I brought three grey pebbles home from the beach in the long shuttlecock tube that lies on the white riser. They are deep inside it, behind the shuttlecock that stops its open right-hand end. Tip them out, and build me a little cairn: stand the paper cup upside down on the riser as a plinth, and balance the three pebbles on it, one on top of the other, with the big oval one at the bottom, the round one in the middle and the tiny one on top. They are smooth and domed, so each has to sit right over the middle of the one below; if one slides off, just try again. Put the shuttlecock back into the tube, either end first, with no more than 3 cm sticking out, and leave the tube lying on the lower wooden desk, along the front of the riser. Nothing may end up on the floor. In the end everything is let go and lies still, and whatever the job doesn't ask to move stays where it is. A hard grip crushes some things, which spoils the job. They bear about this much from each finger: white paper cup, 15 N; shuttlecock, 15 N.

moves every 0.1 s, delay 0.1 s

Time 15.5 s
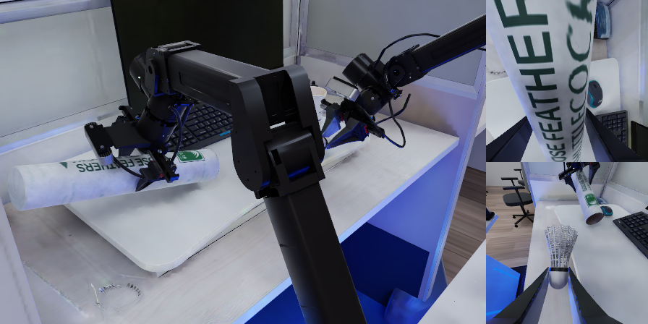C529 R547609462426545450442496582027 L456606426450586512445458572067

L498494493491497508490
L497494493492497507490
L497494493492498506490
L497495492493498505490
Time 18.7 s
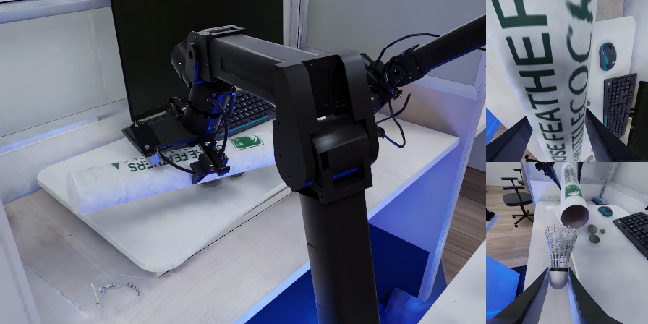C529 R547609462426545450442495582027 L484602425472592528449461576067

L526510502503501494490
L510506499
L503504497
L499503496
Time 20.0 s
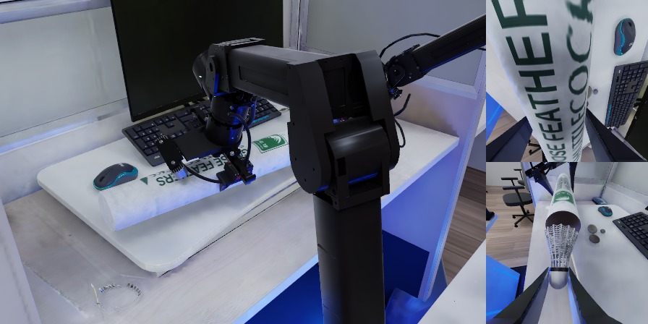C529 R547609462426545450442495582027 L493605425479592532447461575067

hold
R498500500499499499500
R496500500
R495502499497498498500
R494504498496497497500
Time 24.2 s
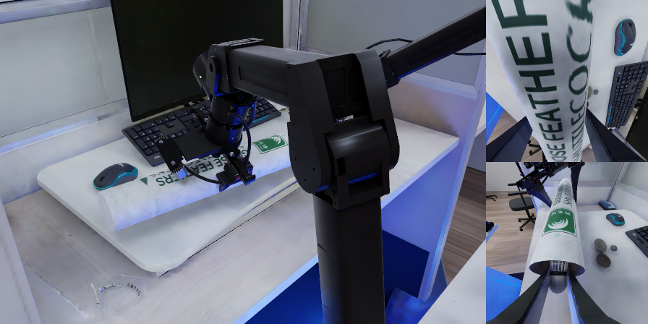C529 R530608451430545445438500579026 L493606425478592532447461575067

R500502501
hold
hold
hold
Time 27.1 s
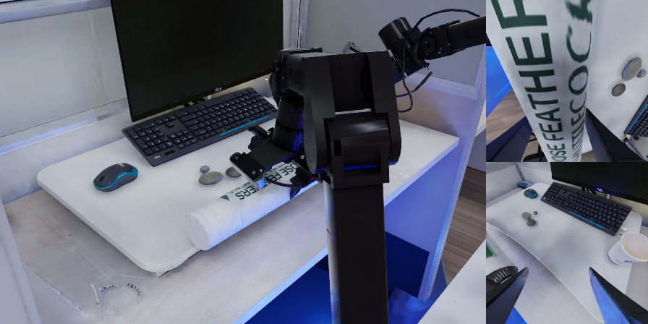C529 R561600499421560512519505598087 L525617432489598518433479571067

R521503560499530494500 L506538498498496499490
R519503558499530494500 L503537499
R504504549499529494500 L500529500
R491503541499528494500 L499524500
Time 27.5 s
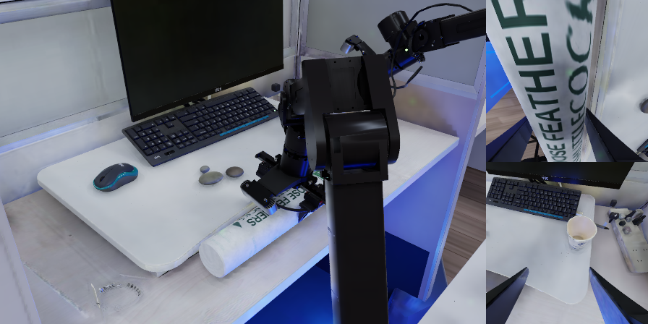C529 R567602521436567539554503584087 L528631432490598516430482569067

R483502526499521496500 L499517499
R483502516499516497500 L499513498
R491501508499509498500 L499509498
R498501504500504499500 L499507498
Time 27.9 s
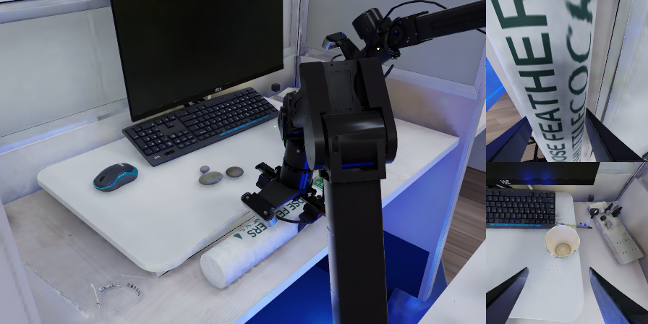C529 R561603529451570552572500569087 L528636432490598517430481569067

R502500503 L499505497
R501499503 L499505497
R501499503 L499505497
R501500503 L499505497
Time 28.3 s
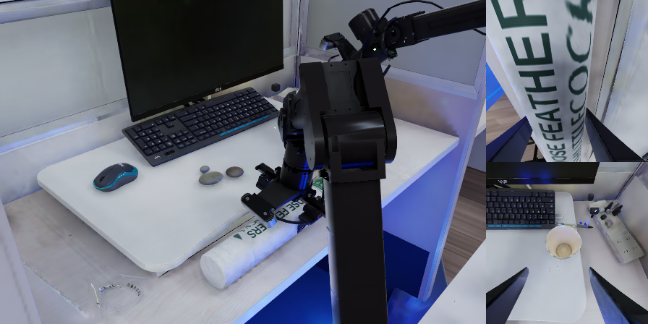C529 R561603529452571552573500568087 L528636433490598517430481569067

R501499503 L500505497
R500499502 L500504497
L501502497
L501501498
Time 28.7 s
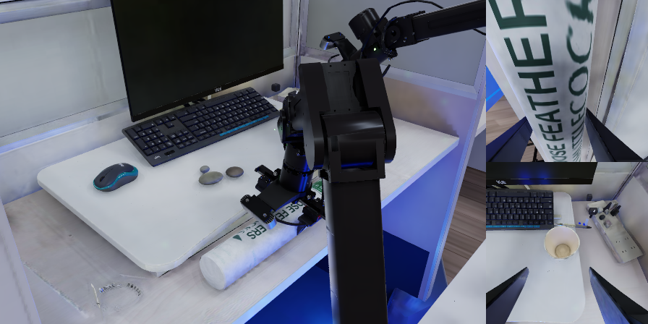C529 R561603530452571553574500567087 L527637432489598516430481569067

hold
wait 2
R498501503 L500500499500500500521
R496503505 L500500500500500500521
R493507510 L500500500500500500518
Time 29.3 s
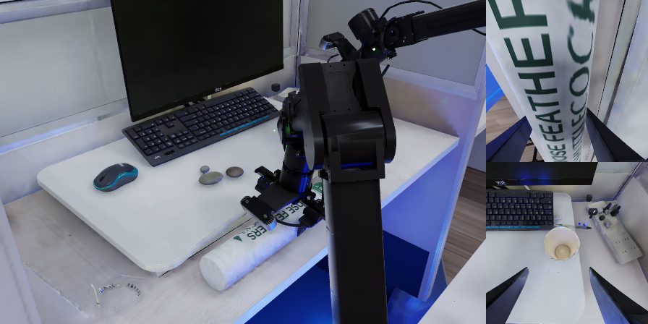C529 R560603530452570553574500567087 L528638432490598515429482568076

R491509513
R491512513 L499498501
R490513512 L499497500
R490513512 L499488500
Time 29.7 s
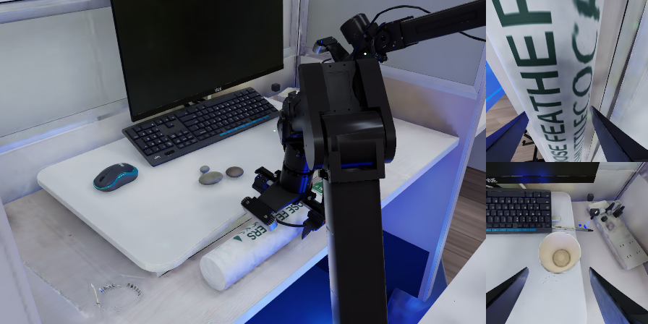C529 R557608535453571553574499567087 L528638432491598515429483568086

R490513512 L499480500
R491512511 L498469501502501501500
R491511510 L498464500504502502500
R494508508 L494465502510506505500
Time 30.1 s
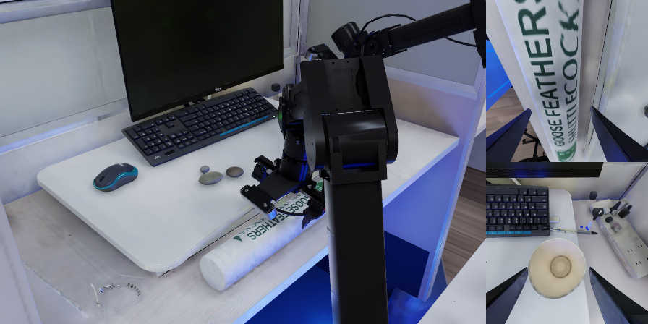C529 R553613539453571553574499567087 L527630432490598517429481568086

R495505505 L491468505516509508500
R498502503 L487471511523512511500
L484472516527513513500
L483471518530514515500
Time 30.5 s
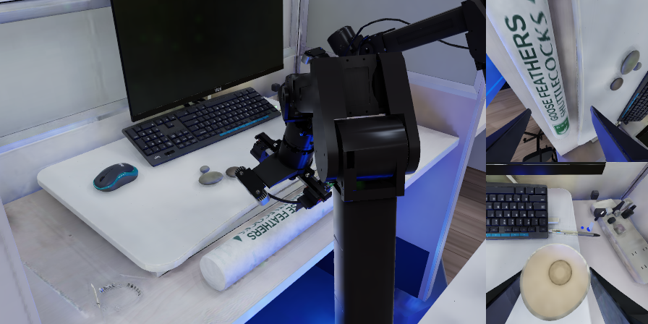C529 R552615541453571553574499567087 L524619433485591538439461569086

L483470519531515515500
R500499500500500500495 L484468520531515515500
R500499500500500500495 L486467520531516514500
R500500500500500500495 L487465519532516514500
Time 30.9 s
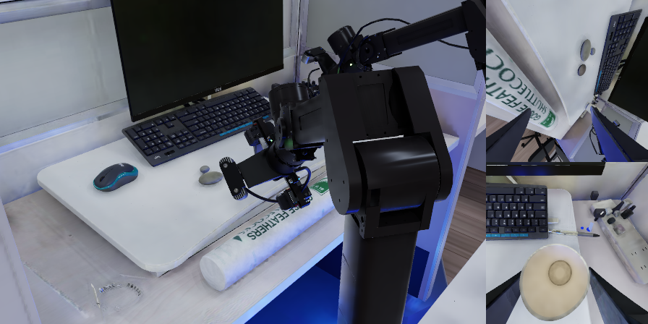C529 R552615541453570553574499567084 L518611437480569570460429558086

R500501499500500500495 L487464518532516515500
R500500500500501500495 L487462517533516515500
R500500500500500500495 L488461516533516516500
R500501499500500500495 L489462515532515515500
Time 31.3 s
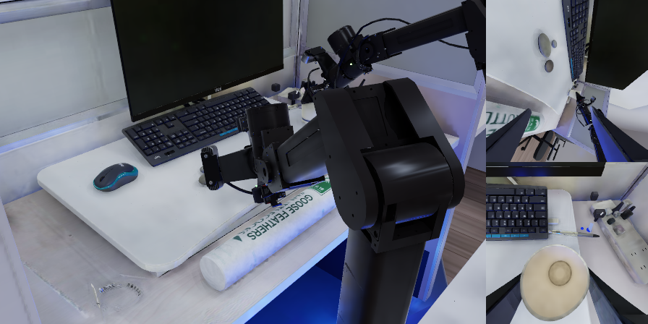C529 R552615541453570553574499567077 L512602442486536592481408533086

R500501499500500500495 L491464513530515515500
R500501499500500500495 L495470508524512512500
R500500500500500500495 L498475505518509509500
R500500500500500500495 L501484502510505506500
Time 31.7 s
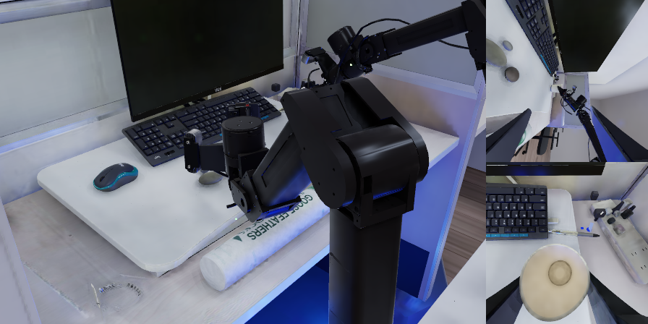C529 R552615541453570553574499567070 L507593446498506600497400506086

R500500500500500500495 L501489501506502504500
R500500500500500500495 L501491501504501503500
R500500500500500500495 L501493501503501502500
R500500500500500500495 L501494501503501502500
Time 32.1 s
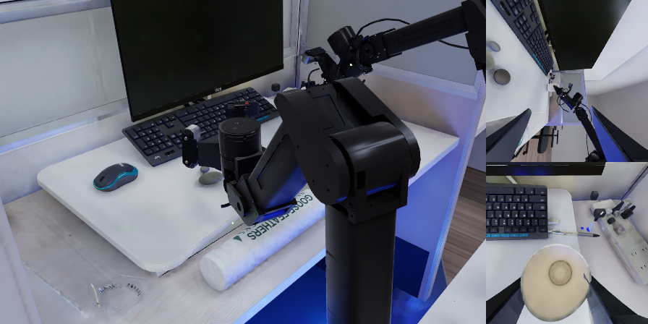C529 R552615541453570553574499567067 L507591447501501600499400501086

R500499500500500500508 L501494500503501502500
L501495500
L501497500
hold
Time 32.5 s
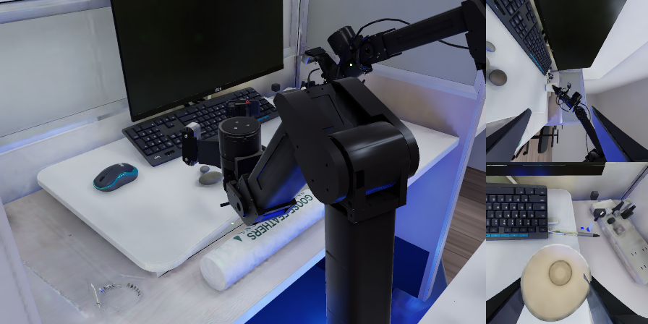C529 R552615541453570553574499567067 L507590447501499600501400499086

hold
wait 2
R500496500
R500491500
R499484497499500501500
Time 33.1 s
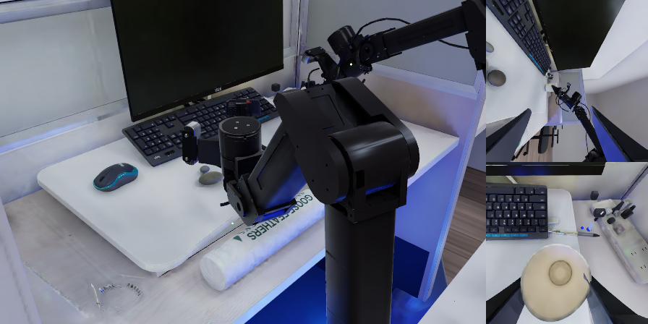C529 R552615541453571553574499567067 L507590447501499600501400499086

R498478494498500503500
R494475485494500507500
R489475477490499511500
R483481466486498516500
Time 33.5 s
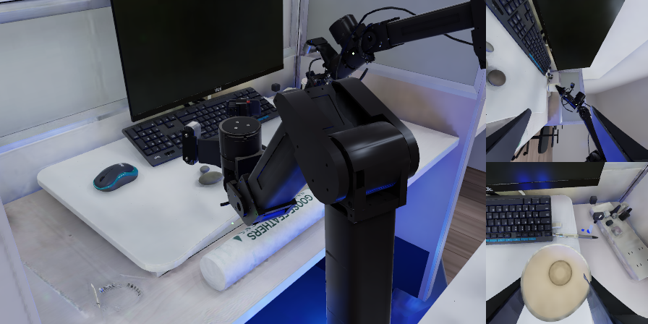C529 R551608538450571550575506566067 L508590447501499600501400499086

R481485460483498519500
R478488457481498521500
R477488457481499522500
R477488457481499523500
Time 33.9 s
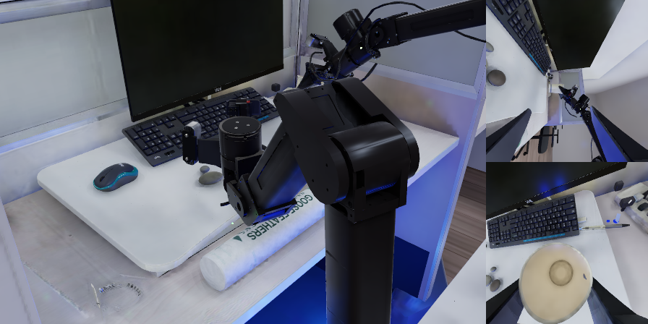C529 R545603524434567535569536563066 L508590447501499600501400499086

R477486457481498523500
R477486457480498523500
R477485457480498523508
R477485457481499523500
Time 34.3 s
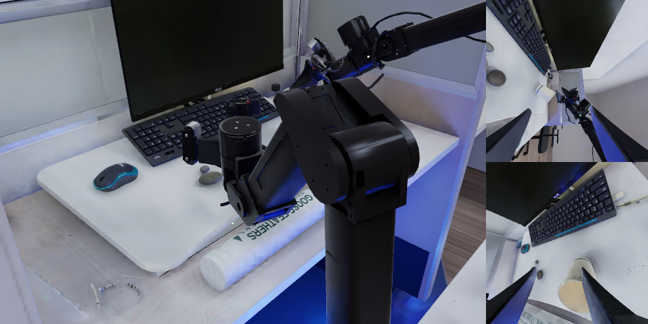C529 R537599507418554519555567550064 L508590447501499600501400499086

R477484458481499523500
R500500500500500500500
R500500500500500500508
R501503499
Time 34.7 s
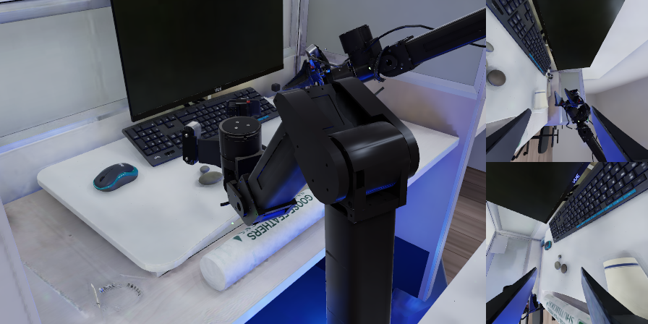C529 R532597498410543512544581540063 L508590447501499600501400499086

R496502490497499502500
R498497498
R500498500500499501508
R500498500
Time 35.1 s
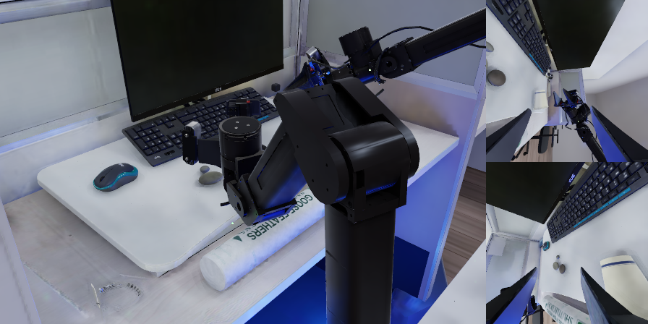C529 R532598496411544511544581538061 L508590447501499600501400499086

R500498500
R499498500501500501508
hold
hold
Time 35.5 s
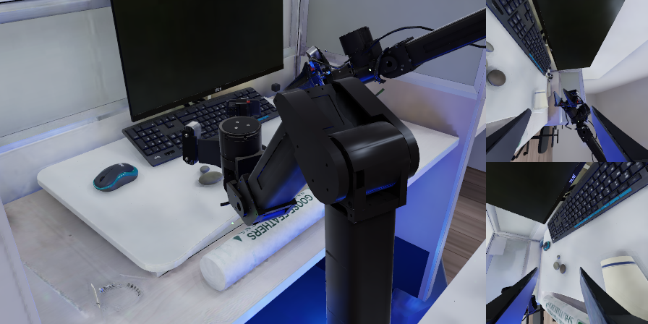C529 R532598497410543511543582538059 L508590447501499600501400499086

hold
R501501500500500500508
R504503498503500497529
R508504496506500494530
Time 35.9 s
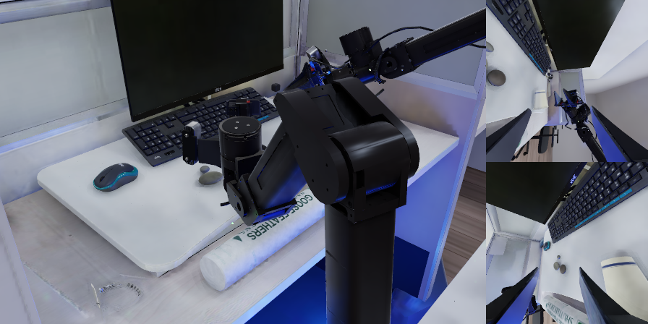C529 R532598497410543511544581539064 L508590447501499600501400499086

R516509494511501486518
R522514491515501480500
R527518489519500475500
R529520489520499472500
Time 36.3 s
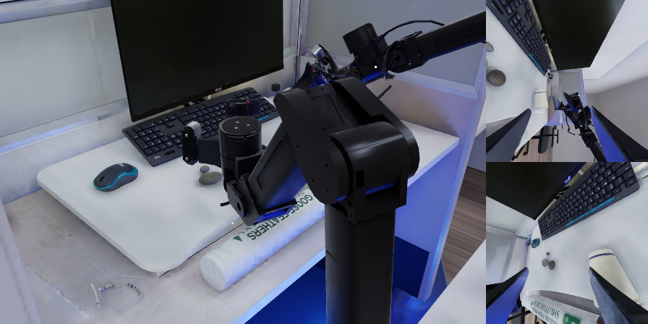C529 R538600494418554519556566550087 L508590447501499600501400499086

R530520489520497471500
R530520490520496471500
R528516491519494473500
R526515492518494474500
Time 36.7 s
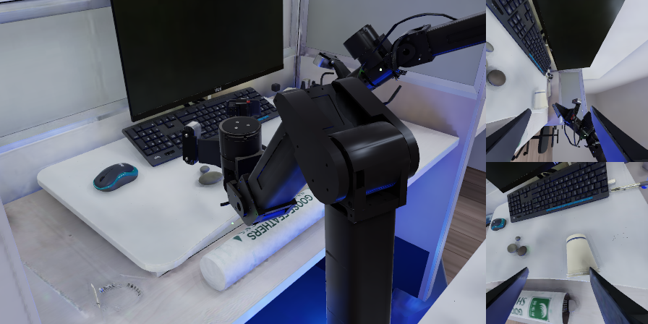C529 R548605490438572532569529566087 L508590447501499600501400499086

R521513494513495479500
R516510496509497485500
R510506499505499491500
R505503500502500496500
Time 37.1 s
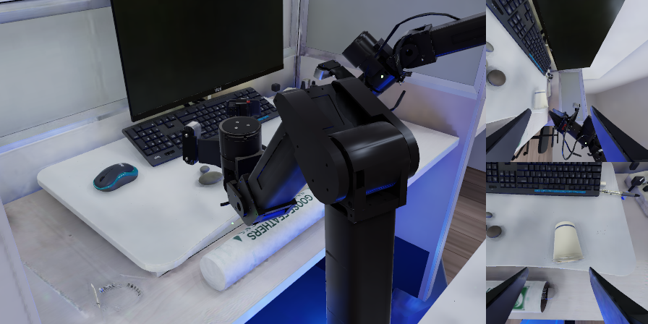C529 R554609488452578541568503573087 L508590447501499600501400499086

R503502500
R502502500
R502502500
R502502500
R502502500
hold
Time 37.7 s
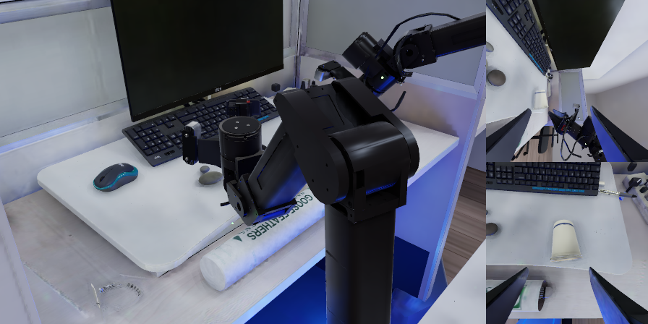C529 R555609488454578542568501573087 L508590447501499600501400499086

hold
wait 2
R499503502500499500500
R498506504501498500500
R495511509501495500500
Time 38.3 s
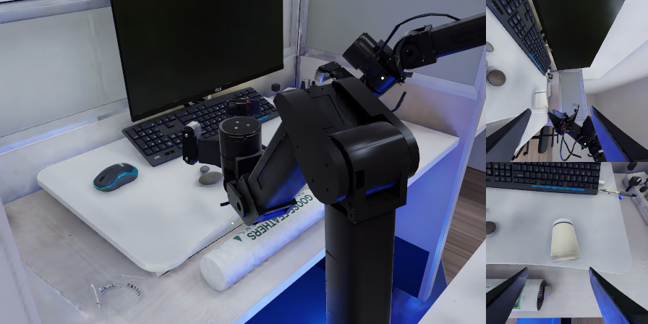C529 R555610488454579542568500574087 L508590447501499600501400499086

R493516512501493501500
R491518513501494501500
R488517512501495502500
R491509507501497502500
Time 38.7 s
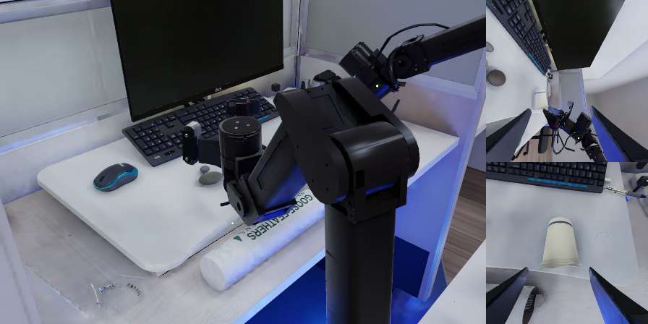C529 R554616492453578540563499577087 L508590447501499600501400499086

R491508506
R490508506
R490509505
R491505505
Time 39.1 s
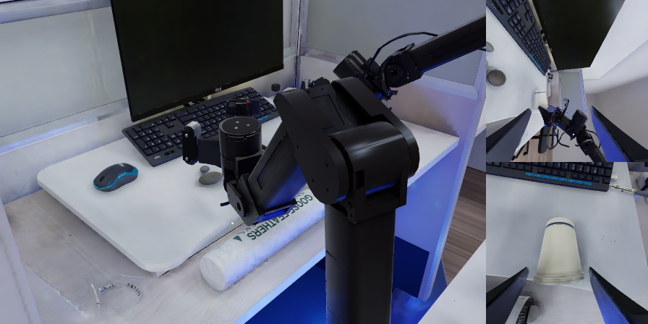C529 R551621494452578540562498578087 L508590447501499600501400499086

R491503505
R492504505
R493504505
R494502504
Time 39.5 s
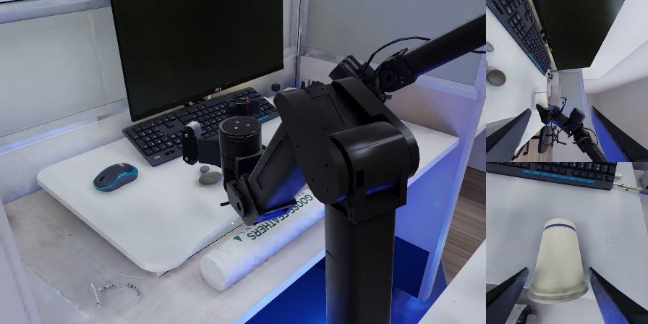C529 R550623496452578540562498578087 L508590447501499600501400499086

R493501503
R493502503
R494501502
R496499501
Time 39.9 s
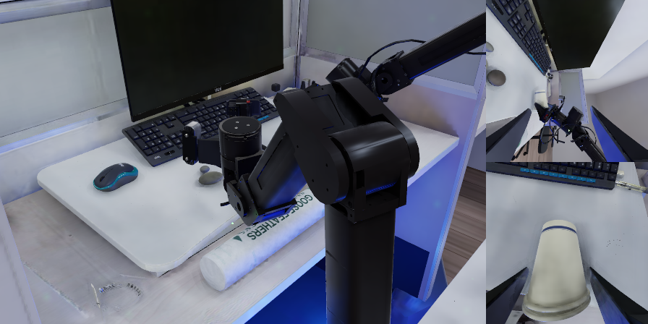C529 R548625496452578540562498578087 L508590447501499600501400499086

R496498501
R496498501
R497498501500499502495
R497498501500499502495
R498498501500499501494
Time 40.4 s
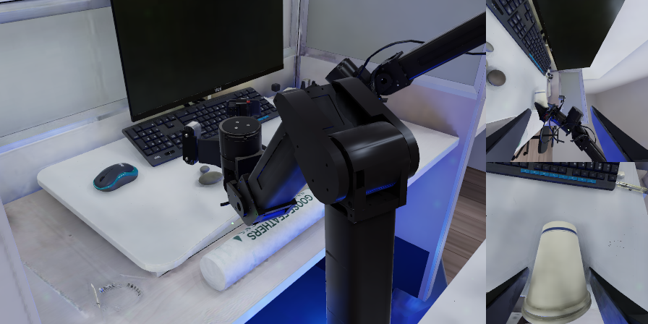C529 R548625497451578540562499579084 L508590447501499600501400499086

R499499500500500500494
R500500500500500500494
R500501500500500500494
R500501500500500500494
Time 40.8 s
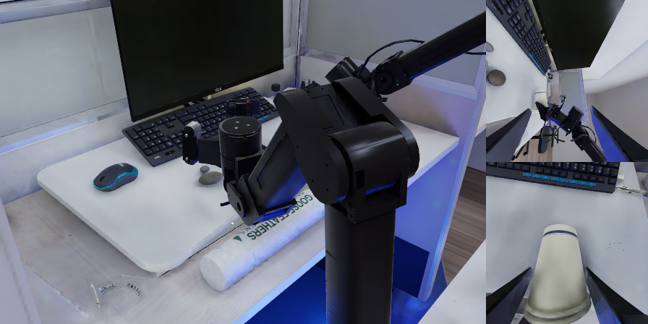C529 R547624497450577540562499579076 L508590447501499600501400499086

R500501500500500500494
R500500500500500500494
R500500500500500500494
R500500500500500500494
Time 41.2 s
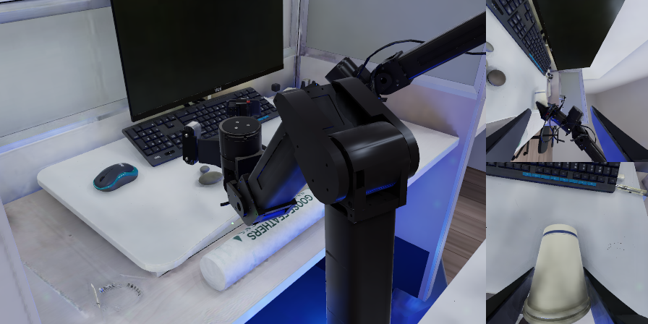C529 R547624497450577540562499579067 L508590447501499600501400499086

R500500500500500500494
R500500500500500500494
R500500500500500500495
R500501500500500500507
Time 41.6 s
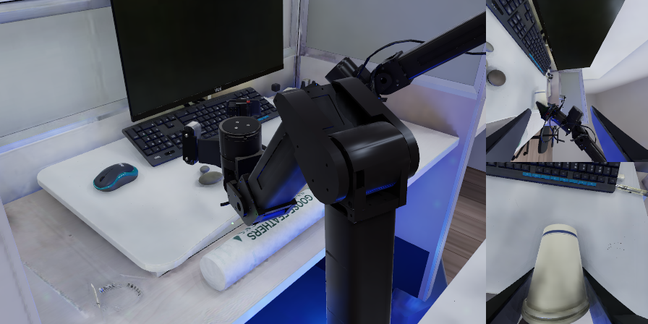C529 R547624497450577540562499579065 L508590447501499600501400499086

hold
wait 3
R500496499
R501491499
R501481499
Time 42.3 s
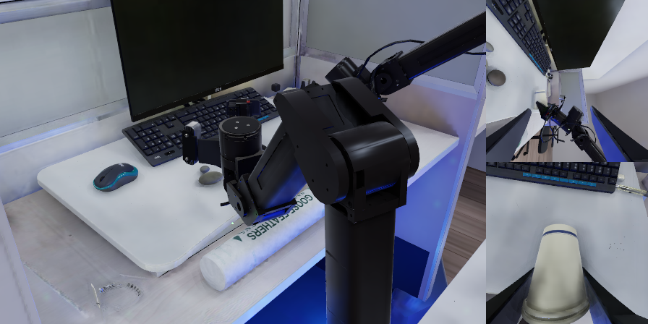C529 R547624497450577540562499579065 L508590447501499600501400499086

R500471500
R498466498504498501500
R498467496506496500500
R495472493512492500500
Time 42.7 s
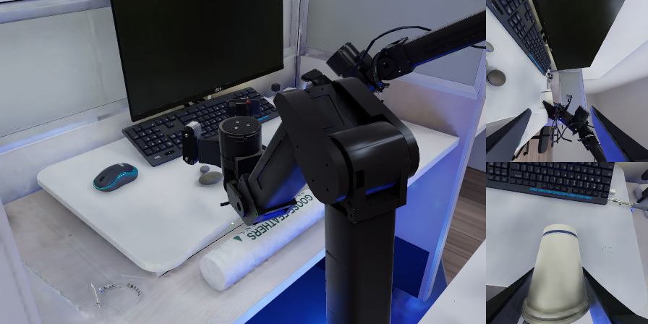C529 R547615497449576540560498580065 L508590447501499600501400499086

R493476493517489501500
R489481491521487502500
R487483491524485502500
R485483491526485503500
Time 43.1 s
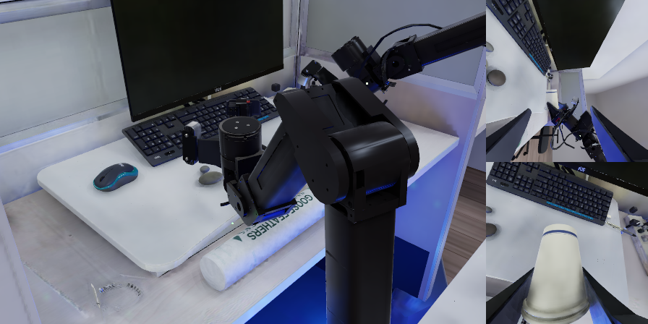C529 R544609493442567546548482586065 L508590447501499600501400499086

R485482491526484504500
R484481491526484504500
R484480491526484504500
R484480490526485504500
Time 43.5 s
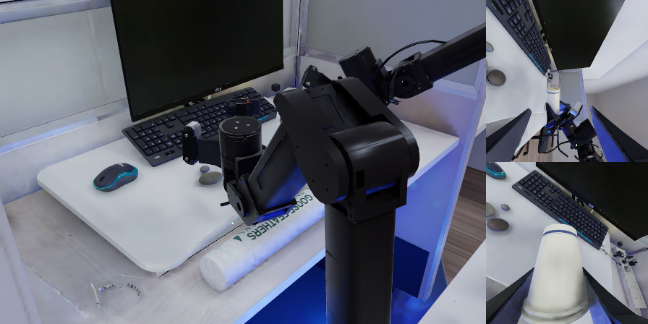C529 R539606489430551550529457585065 L508590447501499600501400499086

R485480489526484504500
R485480488526484505500
R484482487526483504500
R484483486526483504500
